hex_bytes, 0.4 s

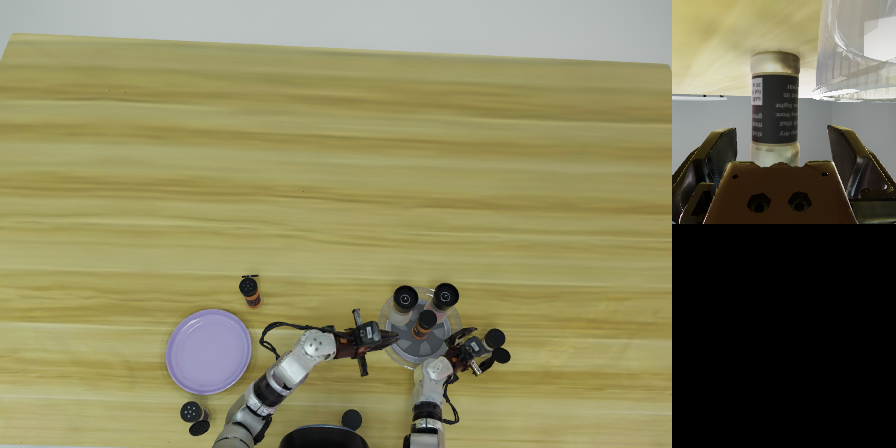R 355 1157 272, 81 35 47, -51 1 86, 65. L 129 979 238, 92 34 20, -21 1 98, 0. Camera 1218, 2 90 44, 100 -2 0

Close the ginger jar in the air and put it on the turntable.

8107F78767FE8017FF2F4800800800800800800FFF
